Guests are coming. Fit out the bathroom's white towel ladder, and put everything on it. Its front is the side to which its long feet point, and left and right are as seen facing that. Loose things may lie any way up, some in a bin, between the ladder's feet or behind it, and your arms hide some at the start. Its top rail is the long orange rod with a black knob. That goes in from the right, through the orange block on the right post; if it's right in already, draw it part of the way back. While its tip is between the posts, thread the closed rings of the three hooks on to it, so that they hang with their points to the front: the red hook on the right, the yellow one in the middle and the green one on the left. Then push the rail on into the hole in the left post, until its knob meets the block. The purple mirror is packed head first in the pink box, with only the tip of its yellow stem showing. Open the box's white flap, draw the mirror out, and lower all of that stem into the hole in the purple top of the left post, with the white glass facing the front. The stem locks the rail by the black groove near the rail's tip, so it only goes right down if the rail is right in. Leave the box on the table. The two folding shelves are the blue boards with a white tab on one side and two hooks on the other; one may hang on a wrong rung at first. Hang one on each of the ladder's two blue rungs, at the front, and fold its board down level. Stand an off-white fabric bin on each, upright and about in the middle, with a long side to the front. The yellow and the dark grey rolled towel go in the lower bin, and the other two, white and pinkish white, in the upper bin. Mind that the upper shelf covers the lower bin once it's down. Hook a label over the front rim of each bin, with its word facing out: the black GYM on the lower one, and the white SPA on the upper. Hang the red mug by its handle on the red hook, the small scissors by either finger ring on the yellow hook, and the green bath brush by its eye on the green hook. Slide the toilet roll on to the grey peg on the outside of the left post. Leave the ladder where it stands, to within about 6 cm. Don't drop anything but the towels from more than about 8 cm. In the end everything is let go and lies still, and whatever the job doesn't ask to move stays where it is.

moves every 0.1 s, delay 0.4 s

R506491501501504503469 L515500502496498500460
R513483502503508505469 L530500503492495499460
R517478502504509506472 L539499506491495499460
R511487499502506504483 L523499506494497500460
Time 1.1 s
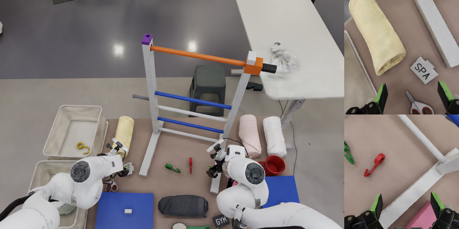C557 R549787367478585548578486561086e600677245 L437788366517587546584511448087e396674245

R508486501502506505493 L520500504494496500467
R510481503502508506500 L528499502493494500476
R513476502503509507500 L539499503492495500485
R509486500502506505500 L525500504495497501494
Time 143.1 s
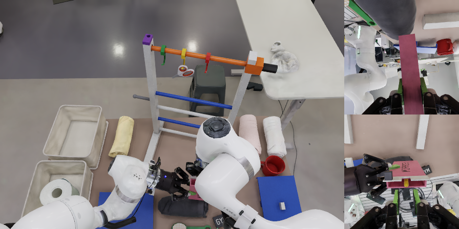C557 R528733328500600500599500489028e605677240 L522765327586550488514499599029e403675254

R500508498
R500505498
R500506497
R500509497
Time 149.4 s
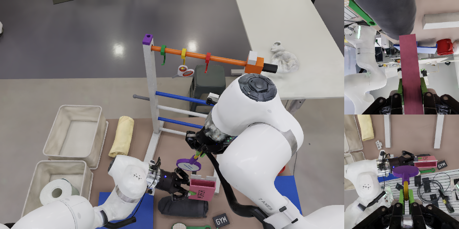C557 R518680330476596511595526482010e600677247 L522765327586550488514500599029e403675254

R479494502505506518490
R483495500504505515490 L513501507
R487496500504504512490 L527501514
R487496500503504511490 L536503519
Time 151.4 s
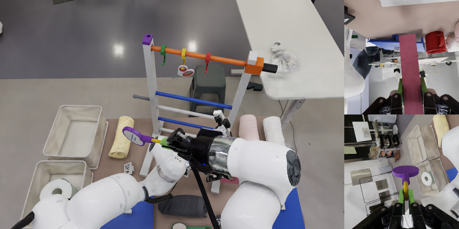C557 R493670333425550543544587476010e616682224 L560767347586550486516500599029e430689276

L512526507
L502521502
L498522500
L500519501
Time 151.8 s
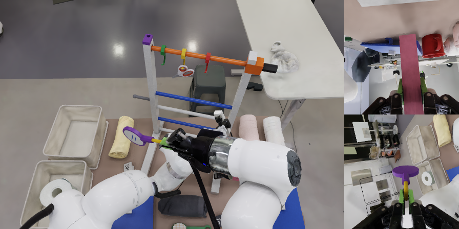C557 R493670333425550543544587476010e616682224 L567774351585551485517500599029e437696281

L501510501
L501507502
L500508502
L500511501
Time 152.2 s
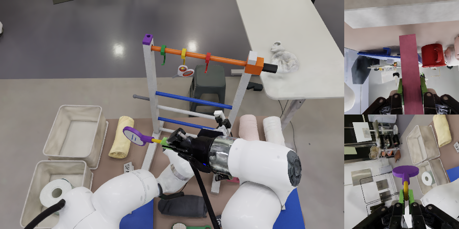C557 R493670333425550543543587476010e616682224 L569782352585551485517500599029e440701284

L500509501
L500503501
L500504501
L500506501
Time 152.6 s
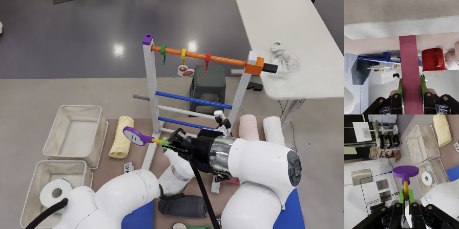C557 R493670333425550543543587476010e616682224 L569787352585551485517500599029e441703285

L500509501
L500506501
L500502501
L500502501
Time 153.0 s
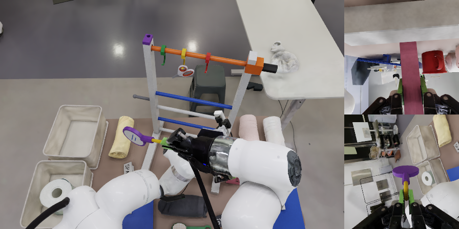C557 R493670333425550543543587476010e616682224 L569789352585551485517500599029e442703286

L500502501
L500502501
L500502501
L500502501
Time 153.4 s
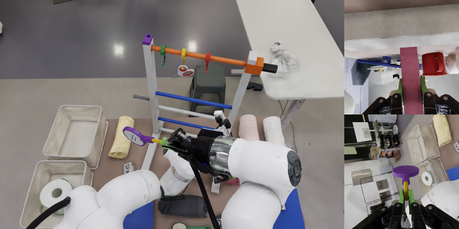C557 R493670333425550543543587476010e616682224 L569790352585551485517500599029e442704286

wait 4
L500502500500500500526
L500502500500500500526
L500502500500500500526
L500499500500500500518
L500497500500500500509
hold
hold
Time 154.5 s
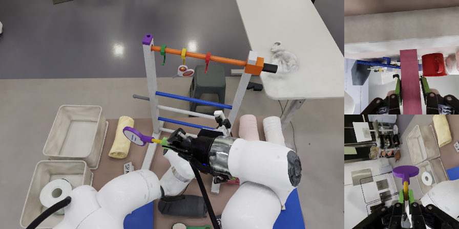C557 R493670333425550543543587476010e616682224 L569791352585551485517500599036e442705286

hold
hold
hold
hold
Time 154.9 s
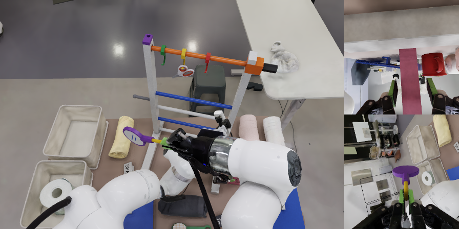C557 R493670333425550543543587476010e616682224 L569791352585551486517500599054e441704286

hold
L487493502
L474485504
L473484504
L475486498505503501492
L476489494510504503492
L481491496507502503494
L484492492509504504500
L487497488514507505500
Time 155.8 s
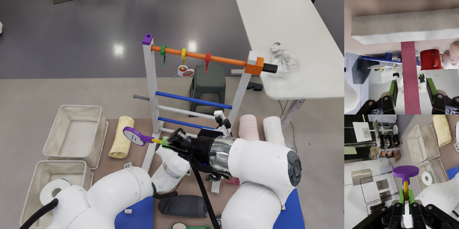C557 R493670333425550543543587476010e616682224 L560785354585551485518499598053e436698284

L483492485517507506500
L480489485517507506500
L481493487516507506500
L482494487516508506500
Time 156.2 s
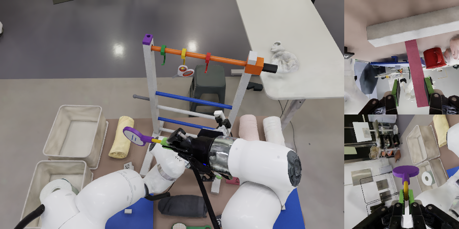C557 R493670333425550543543587476010e616682224 L553782351581557488525486596046e431692279

L482492486517508506500
L481491487517507506500
L481491488517507505500
L481491488516508505500
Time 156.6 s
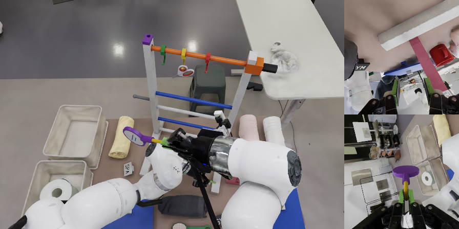C557 R493670333425550543543587476010e616682224 L545778344574566494538465586046e425685271

L482489489516508505500
L481488490516508506500
L481487491517508506500
L480486492517508506500
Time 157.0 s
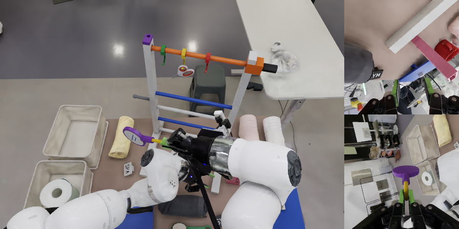C557 R493670333425550543543587476010e616682224 L538774339569573503551449570046e418680263

L480485493516508505500
L480484494515508505500
L481483496516508506500
L481482496516508506500
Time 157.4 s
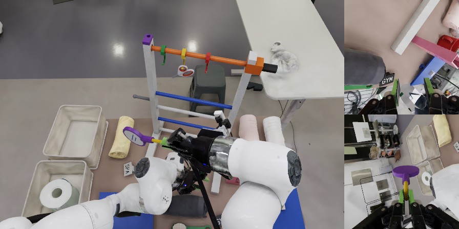C557 R493670333425550543543587476010e616682224 L531769335564576512562440551046e411677257

L480482496516508506500
L480482497516508506500
L481481498516508507500
L482481498516508507500
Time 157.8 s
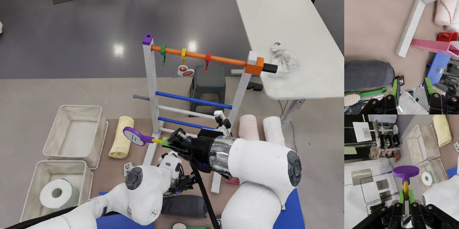C557 R493670333425550543543587476010e616682224 L522761332559577524573436524046e401675248

L482480498516507507500
L482480498516507507500
L483479498516507507500
L483479499516507507500
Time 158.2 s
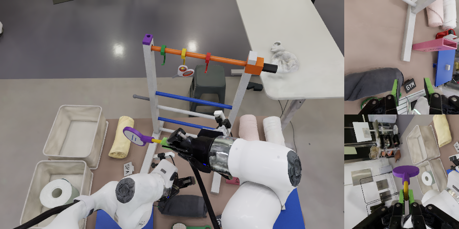C557 R493670333425550543543587476010e616682224 L515753331556575535581441499046e393675239

L483479499516507507500
L484478499516506507500
L485478500516506508500
L485478500517506508500
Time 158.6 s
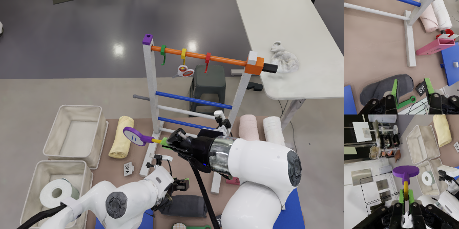C557 R493670333425550543543587476010e616682224 L508744330553571546585453476046e387676229

L485478500516506508500
L485477500516506508500
L486476501516506508500
L487476501516506508500
